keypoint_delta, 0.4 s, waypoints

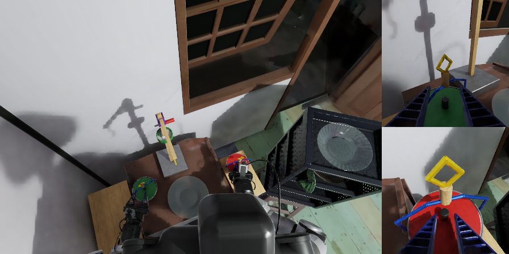R 250 1233 394, 3 46 89, 100 0 -3, 29. L -276 1188 234, 13 0 99, 99 0 -13, 47. Camera 1342, -1 89 46, 100 1 0

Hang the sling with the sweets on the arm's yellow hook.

R500484457492490505501489506 L504500527504499499495499500
